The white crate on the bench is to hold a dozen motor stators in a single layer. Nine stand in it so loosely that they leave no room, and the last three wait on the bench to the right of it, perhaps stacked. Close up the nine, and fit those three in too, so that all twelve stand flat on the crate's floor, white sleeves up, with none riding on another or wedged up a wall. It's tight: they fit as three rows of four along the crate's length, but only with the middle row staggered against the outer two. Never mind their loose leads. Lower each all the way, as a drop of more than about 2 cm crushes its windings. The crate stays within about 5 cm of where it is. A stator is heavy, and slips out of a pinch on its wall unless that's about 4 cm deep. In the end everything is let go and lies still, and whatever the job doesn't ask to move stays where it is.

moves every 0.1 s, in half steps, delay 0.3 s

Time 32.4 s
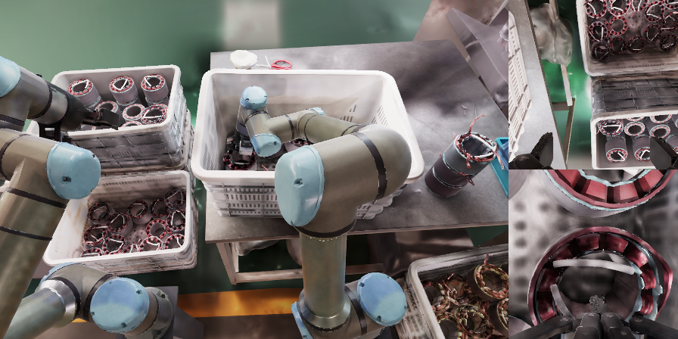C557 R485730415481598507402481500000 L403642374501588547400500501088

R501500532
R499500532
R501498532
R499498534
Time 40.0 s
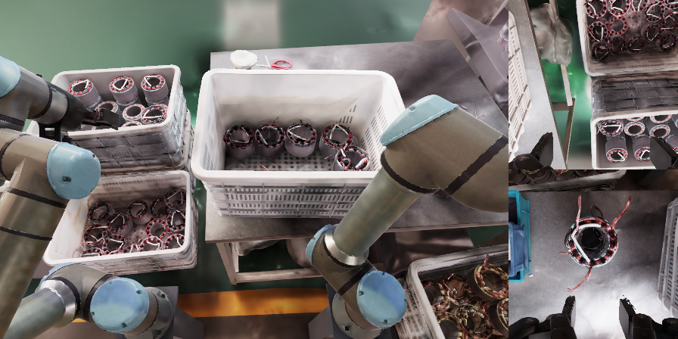C557 R670637403499600507400500497044 L403642374501588547400500501088

R475638461494484500500
R468638455494484500500
R460632452496484498500
R460616452496486498500
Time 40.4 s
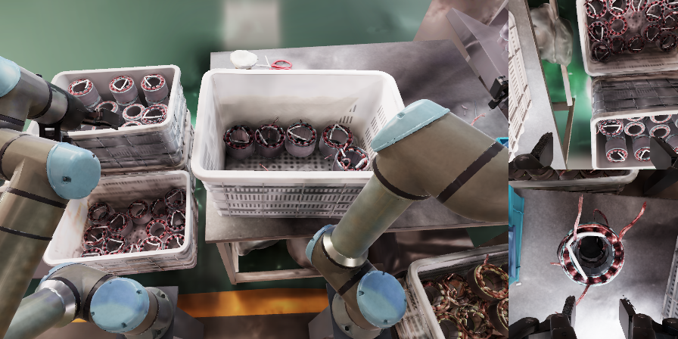C557 R668659398499600504401500488044 L403642374501588547400500501088

R465590461498490498500
R477556473498494500500
R488522488
R496504498
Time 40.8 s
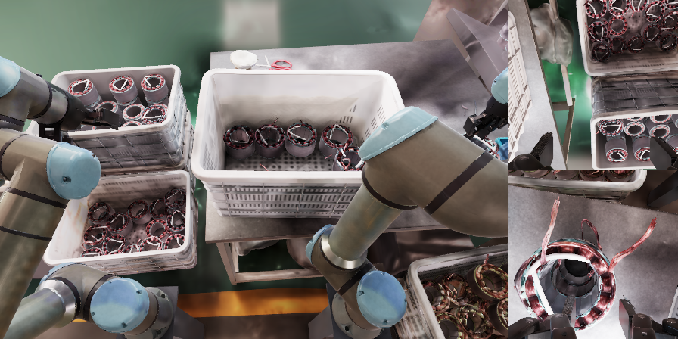C557 R661682390500600501402500479044 L403642374501588547400500501088

hold
hold
hold
R500510500
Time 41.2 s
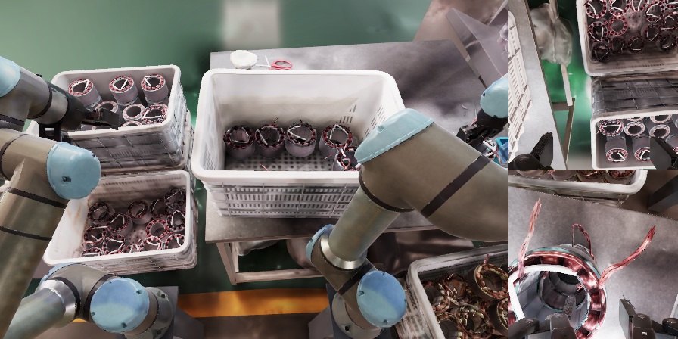C557 R659687388500600500403500477044 L403642374501588547400500501088

R500522500
R498532500
R498534500
R500534500
R500534498
R500522498
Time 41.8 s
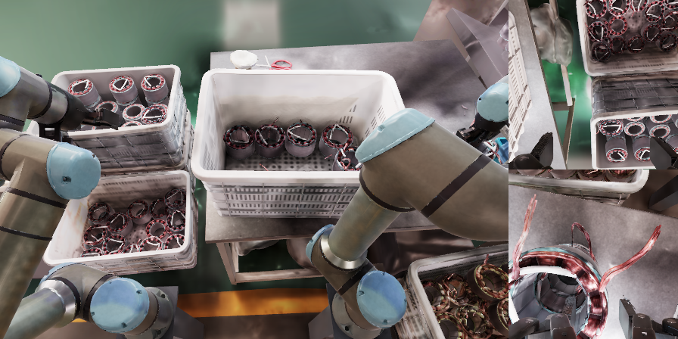C557 R659691388500600500403500477044 L403642374501588547400500501088

R500520498
R500522500
R500524500
R500522500
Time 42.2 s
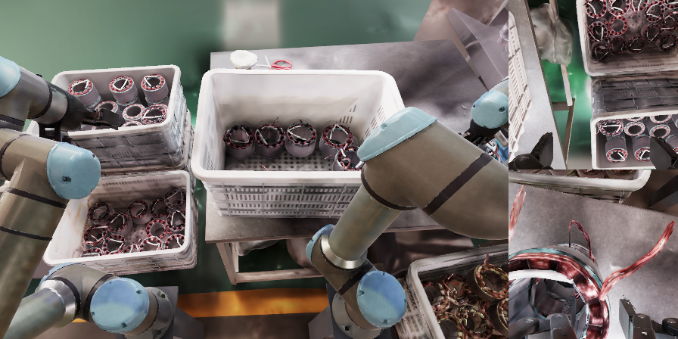C557 R659695388500600500403500477044 L403642374501588547400500501088

R500520500
R500522498
R500514498
R500514498
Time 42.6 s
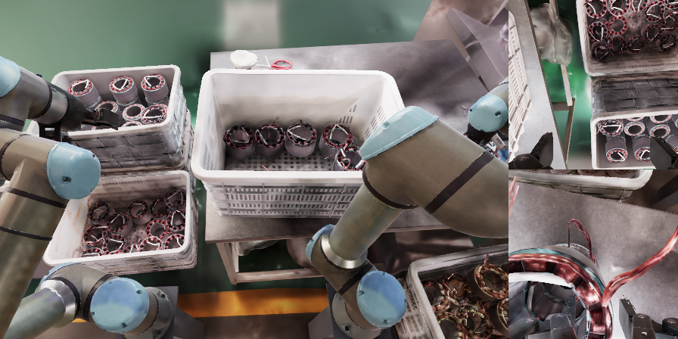C557 R659699388500600500403500477044 L403642374501588547400500501088

R500514500
R500518500
R500516500
R498514498
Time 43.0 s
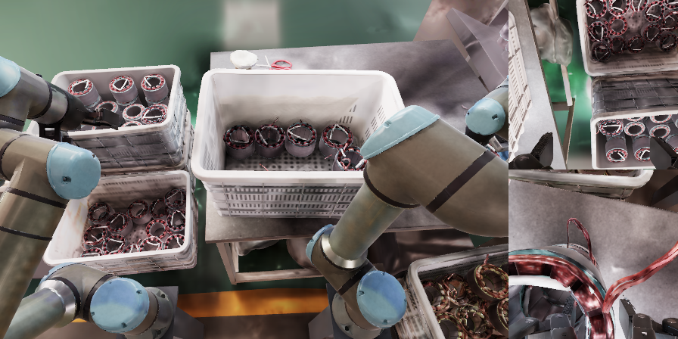C557 R659701388500600500403500477044 L403642374501588547400500501088

R498512498
R500510498
R500508500
R500506500
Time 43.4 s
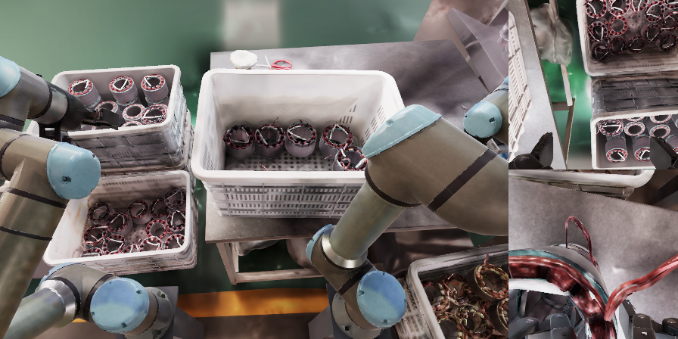C557 R659704388500600500403500477044 L403642374501588547400500501088

R500502500500500500460
R500502500500500500460
R500500498500500500460
R500500498500500500473
